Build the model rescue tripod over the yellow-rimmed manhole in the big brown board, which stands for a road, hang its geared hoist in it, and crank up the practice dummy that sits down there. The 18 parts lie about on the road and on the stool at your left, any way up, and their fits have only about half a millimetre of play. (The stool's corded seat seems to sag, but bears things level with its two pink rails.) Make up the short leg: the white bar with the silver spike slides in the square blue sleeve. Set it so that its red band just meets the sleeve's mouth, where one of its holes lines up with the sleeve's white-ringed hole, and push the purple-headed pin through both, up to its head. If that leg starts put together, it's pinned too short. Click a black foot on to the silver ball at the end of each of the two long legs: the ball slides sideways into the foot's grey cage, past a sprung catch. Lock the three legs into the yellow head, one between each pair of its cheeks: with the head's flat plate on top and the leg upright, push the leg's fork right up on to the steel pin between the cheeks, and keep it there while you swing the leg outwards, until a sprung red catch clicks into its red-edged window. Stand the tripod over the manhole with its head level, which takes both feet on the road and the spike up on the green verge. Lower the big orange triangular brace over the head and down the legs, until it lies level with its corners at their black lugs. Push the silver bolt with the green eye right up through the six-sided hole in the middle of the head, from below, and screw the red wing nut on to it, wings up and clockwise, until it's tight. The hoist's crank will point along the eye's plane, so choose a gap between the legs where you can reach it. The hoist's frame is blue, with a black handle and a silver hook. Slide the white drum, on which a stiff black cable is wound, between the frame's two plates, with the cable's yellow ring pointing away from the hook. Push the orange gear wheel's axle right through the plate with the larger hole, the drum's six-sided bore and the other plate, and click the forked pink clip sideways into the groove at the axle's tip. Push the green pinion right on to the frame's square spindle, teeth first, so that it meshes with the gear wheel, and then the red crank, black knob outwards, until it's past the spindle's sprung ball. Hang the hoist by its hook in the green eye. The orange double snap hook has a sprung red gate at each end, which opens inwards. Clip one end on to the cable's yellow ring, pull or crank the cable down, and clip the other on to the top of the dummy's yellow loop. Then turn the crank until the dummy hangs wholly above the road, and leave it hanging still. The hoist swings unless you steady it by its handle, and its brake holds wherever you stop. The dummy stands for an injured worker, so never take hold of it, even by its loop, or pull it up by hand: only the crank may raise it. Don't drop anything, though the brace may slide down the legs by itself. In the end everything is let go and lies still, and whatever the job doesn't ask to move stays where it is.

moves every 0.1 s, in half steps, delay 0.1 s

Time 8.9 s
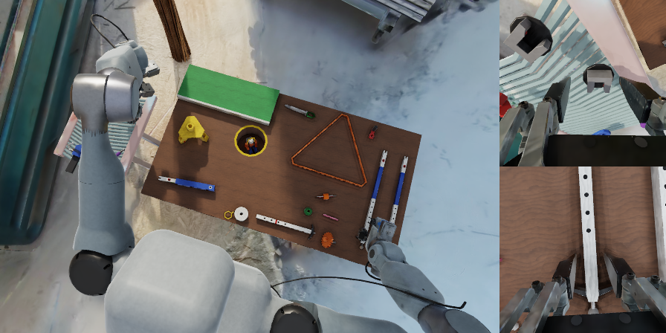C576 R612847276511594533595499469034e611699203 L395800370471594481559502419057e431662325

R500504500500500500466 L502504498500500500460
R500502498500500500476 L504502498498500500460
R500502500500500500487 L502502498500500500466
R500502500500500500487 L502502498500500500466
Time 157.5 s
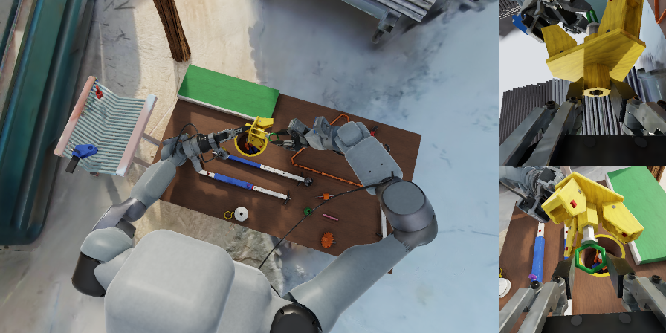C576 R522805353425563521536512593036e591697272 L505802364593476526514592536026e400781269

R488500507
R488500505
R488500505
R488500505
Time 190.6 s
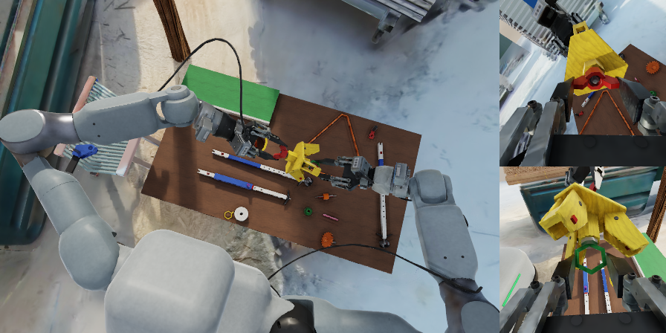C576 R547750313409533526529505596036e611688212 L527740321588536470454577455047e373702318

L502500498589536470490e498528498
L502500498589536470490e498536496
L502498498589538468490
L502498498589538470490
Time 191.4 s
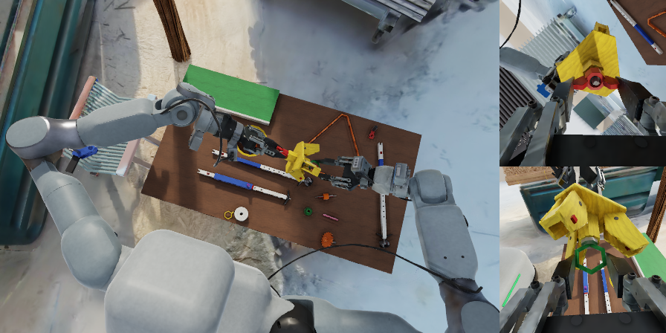C576 R547750313409532526529505596036e611688212 L527739320588537470502560580047e373710317

L502498498583536470490e500490502
L500498498563526479490
L502498500547520484490
L502498500543518484490
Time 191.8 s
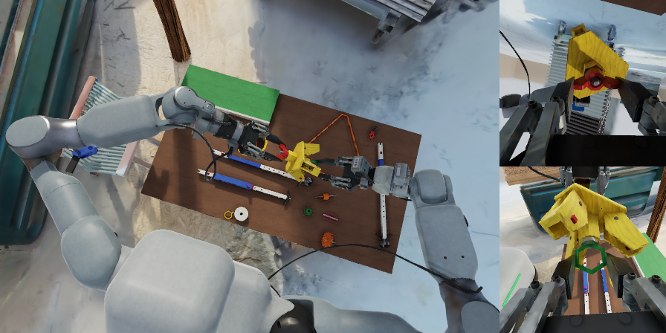C576 R547750313409532526529505596036e611688212 L527740320588537470527512595047e373709317

L502498500541518486490
L502498500541516486490
L500500500500500500490
L500500500500500500490
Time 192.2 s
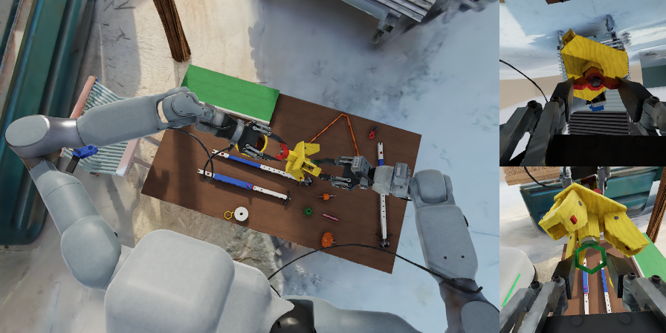C576 R547750313409532526529505596036e611688212 L527740320588537471534493594047e373709317

L500500502510504498490
L500500502506502498490
hold
hold
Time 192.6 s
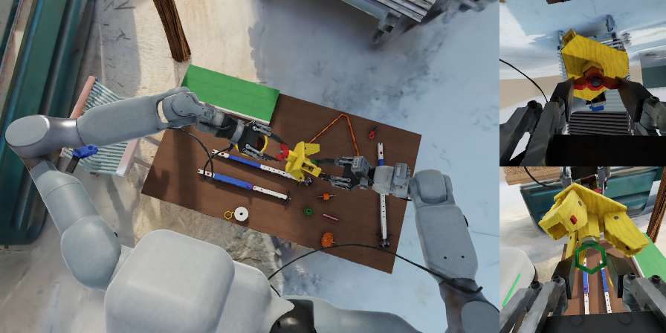C576 R547750313409533526529505596036e611688212 L527740320588537471536488593047e373709317

L500500500502500500520
L500500500502500500520
L500500500500500500517
L500498498500500500506
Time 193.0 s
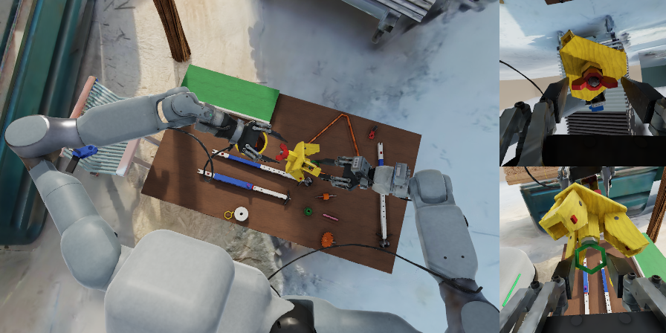C576 R547750313409533526529505596036e611688212 L527740320588537471535488593065e373709317

hold
hold
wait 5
L472494507496498498476
L445486516494496496476
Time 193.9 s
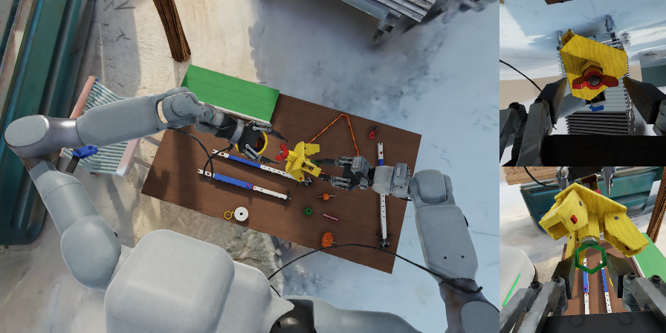C576 R547750313409533526529505596036e611688212 L524739321589536471535489593053e370709315

L445486520496496496483
L470510503488490491500
L488532493477482483500
L491550482473480481500
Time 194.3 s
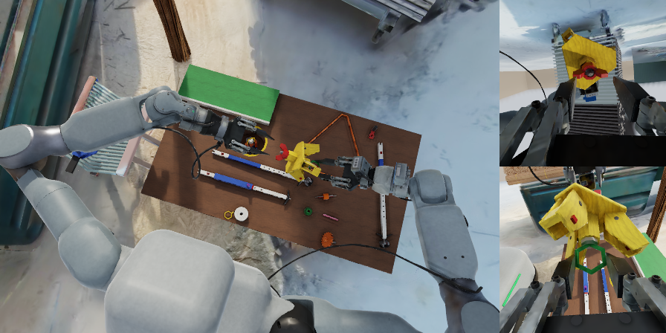C576 R547750313409533526529505596036e611688212 L518740323593527476526495596043e364710309

L495546480473480481500
L499540480473482479500
L501538480475482479500
L503536482475482479500
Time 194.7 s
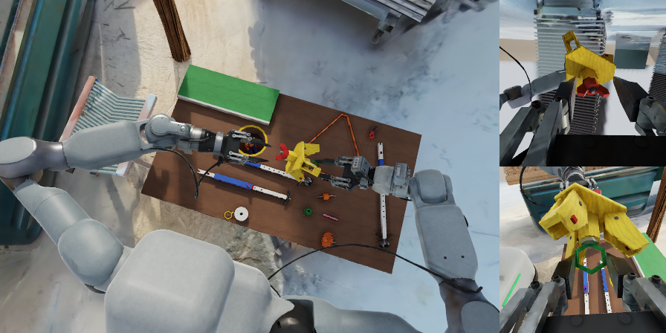C576 R547750313409533526529505596036e611688212 L518748321599507489511511599043e360718304

L505534480475482477500
L509532478475484475500e510558490
L513530475475486473500e518566489
L515526481477486473500
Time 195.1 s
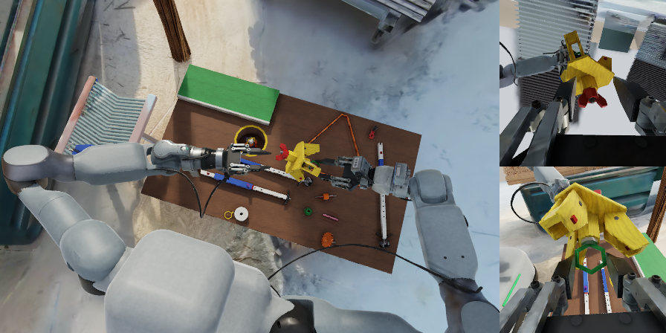C576 R547750313409533526529505596036e611688212 L519752317599490499504524597043e362727302

L515524483477486473500
L517522483477488471500
L519524481479490471500e537598466
L521520483481492473500e536602452
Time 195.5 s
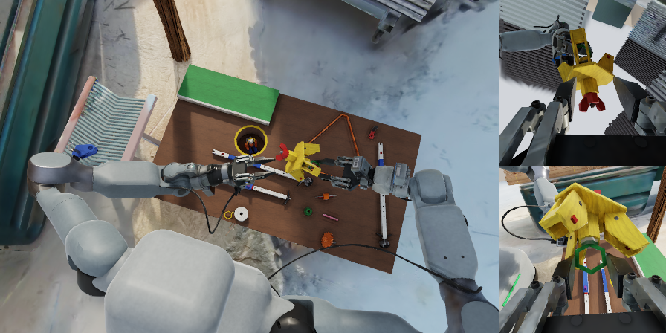C576 R547750313409533526529505596036e611688212 L523754314595470510503538592043e368741299

L517512487481492475500
L514508493485492481500
L514506493489494486500
L510504496493496488500
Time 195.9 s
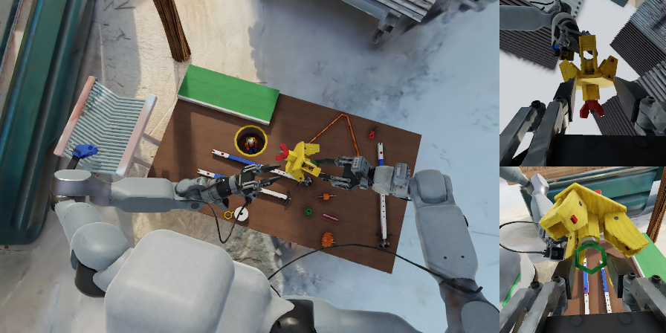C576 R547750313409533526529505596036e611688212 L526756311589458518504548588043e375756292

L508500496495498488500e516546455
L508504498496498490500e516542455
L508504498494498492500
L508504498494496492500
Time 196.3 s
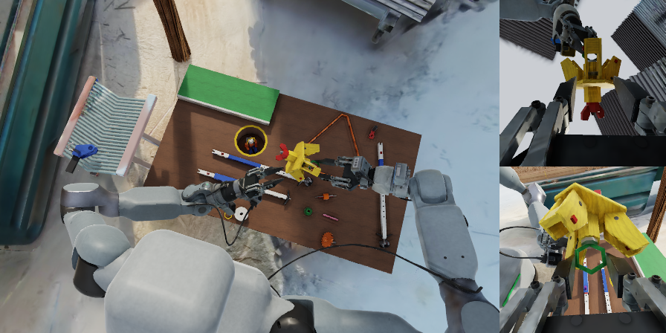C576 R547750313409533526529505596036e611688212 L528756310585452521507551586043e378765283

L508502498496496492500e516536453
L504502498e510528460
L498504504
hold
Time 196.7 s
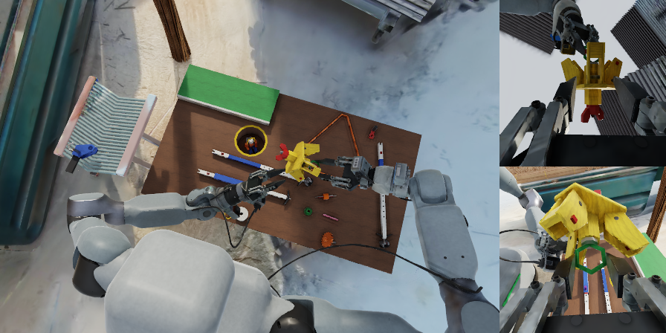C576 R547750313409533526529505596036e611688212 L529756310584450523508552585043e380768279

hold
hold
L516494503
L528486507500502498500
L530478507e529528475
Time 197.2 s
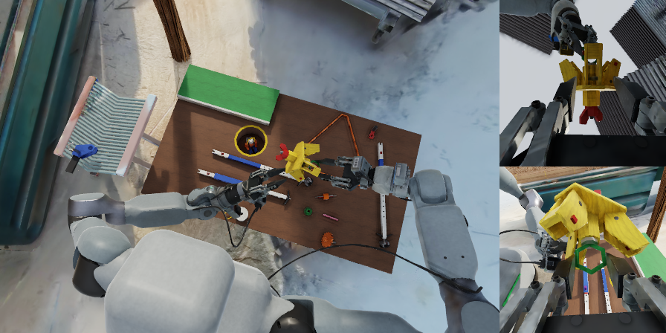C576 R547750313409533526529505596036e611688212 L531755310584450522508552585043e382770278

L520486507e522530461
L516490509
L518488509
L522484507e527522471
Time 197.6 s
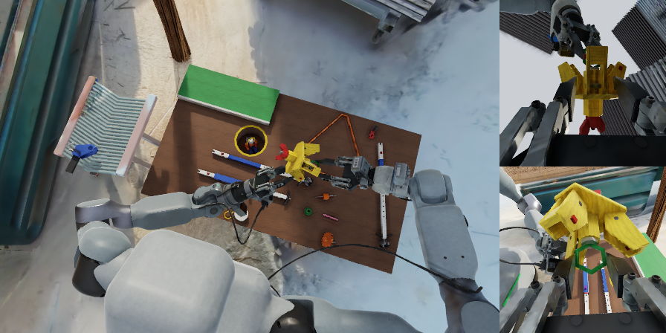C576 R547750313409533526529505596036e611688212 L536752311584450522509552585043e386774274

L522484507e528526463
L510492508500498498460
L502498506500500498460
L500500502500500500468
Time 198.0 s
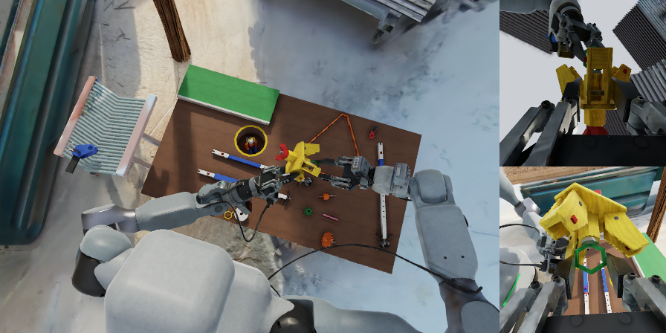C576 R547750313409533526529505596036e611688212 L538750312583449522509552585023e389777271

L500498500500500500478
L500498500500500500478
L500498498500500500478
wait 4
R500500500500500500522
R500500500500500500522
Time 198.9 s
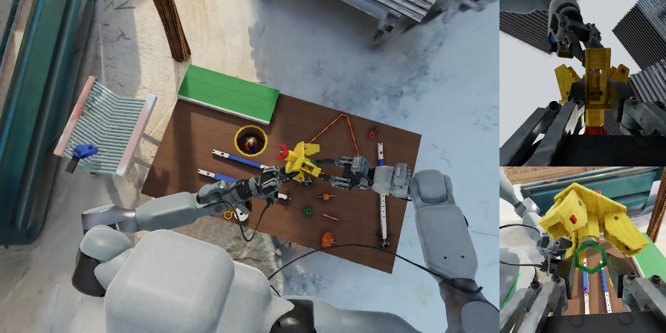C576 R547750313409532526529505596043e611688212 L538750312584450522509552585023e389777271

R500500500500498500520
R500500500500498500507
hold
hold
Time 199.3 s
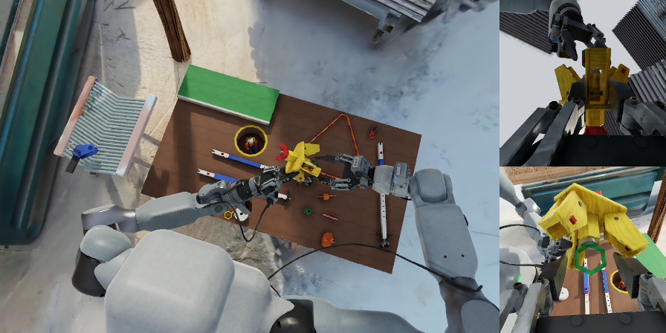C576 R547750313409532525528505596056e611688212 L538750312584450522509552585023e389777271

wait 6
R528490491
R555480484
R566478489 Le507510474
R520510501500504498485 L474504509e487502469
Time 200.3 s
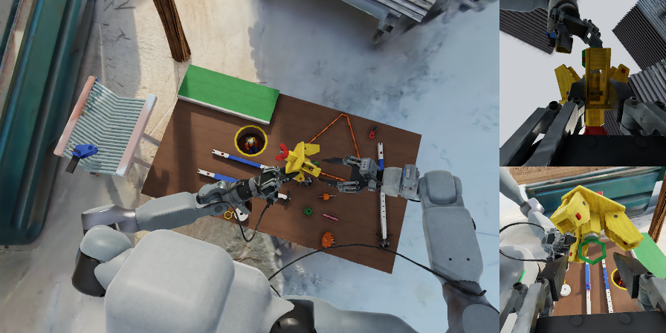C576 R555747310408532524527505596056e611688211 L539751312584450521509551585023e388776270

R476542507500502494485 L445506520498500500490
R450558502498498494488 L433512527500500502490
R446556502498498496500 L435508523502502502490
R448558502498500494500 L435508523e457480476
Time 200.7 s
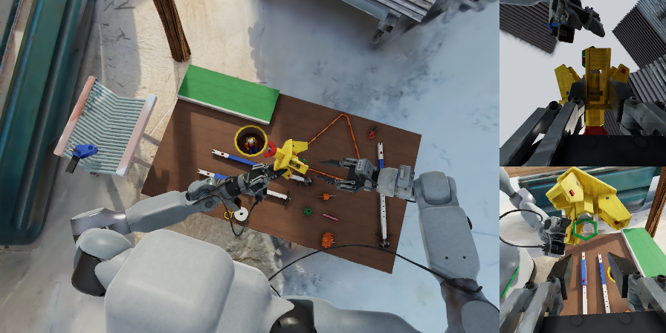C576 R548758313411537526529504596041e611688214 L525752316584450520510551585023e380773266

R448558500498500494500 L435510525500502504490e461482472
R446556500498498496500 L433510525
R446558500498498494500 L431508527
R448558500498498494500 L435508523500502502490
